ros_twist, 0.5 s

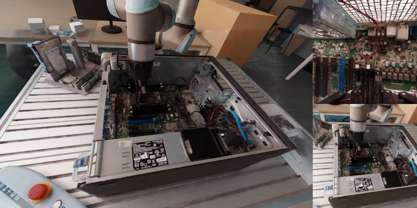R 384 -110 56, 20 0 -98, -98 -2 -20, 30. Camera 693 -158 410, -63 23 -75, 20 97 13

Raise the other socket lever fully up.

twist: {linear: {x: 0.000, y: 0.000, z: -0.012}, angular: {x: 0.00, y: -0.01, z: 0.00}}
gripper: {position: 0.030}
